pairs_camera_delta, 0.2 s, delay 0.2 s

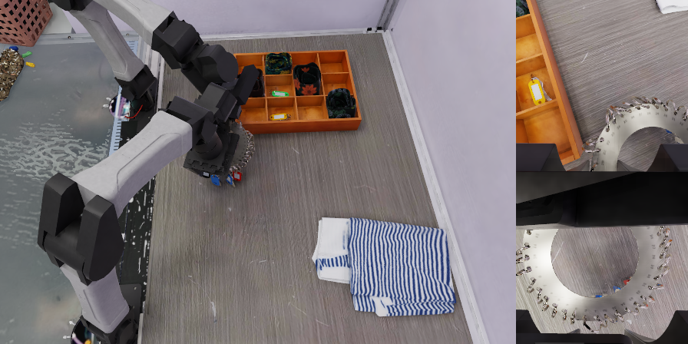R -109 10 824, 7 23 97, 96 24 -13, 50. L -74 -122 886, 51 54 67, -33 84 -43, 28. Camera 832, 0 -45 -89

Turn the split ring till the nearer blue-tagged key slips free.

R: position x=-13 y=-2 z=-2 rotation rx=+0.1 ry=-1.6 rz=-3.4 grip=-1 | L: position x=+1 y=+0 z=-1 rotation rx=-0.1 ry=+0.2 rz=-0.1 grip=-28
